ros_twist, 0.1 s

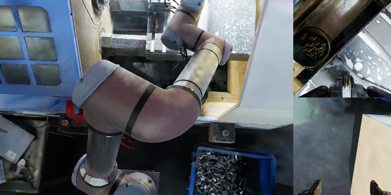R 376 -438 735, 48 0 -88, -2 100 -1, 87. L 632 231 335, 0 0 -100, 71 70 0, 15. Camera 146 307 1351, 22 6 -97, 7 -100 -5

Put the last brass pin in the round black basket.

right_twist: {linear: {x: 0.000, y: 0.000, z: 0.000}, angular: {x: 0.00, y: 0.00, z: 0.00}}
right_gripper: {position: 0.087}
left_twist: {linear: {x: 0.000, y: 0.000, z: 0.000}, angular: {x: 0.00, y: 0.00, z: 0.00}}
left_gripper: {position: 0.000}
